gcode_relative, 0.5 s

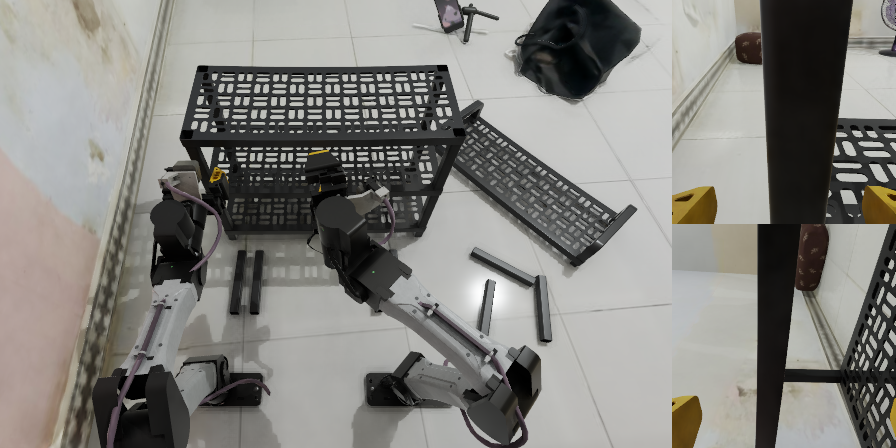R 325 -20 382, 98 17 -9, -7 -10 -99, 83. L 388 244 301, 100 3 -1, 3 -100 1, 62. Camera -117 -35 940, 51 -1 -86, 0 -100 2

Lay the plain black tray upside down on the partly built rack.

T1 G91 G1 X47.3 Y5.2 Z5.2 A2.8 B-2.5 C-3.8 S83.6
T2 G91 G1 X3.4 Y0.0 Z-0.8 A0.2 B0.3 C0.0 S62.5
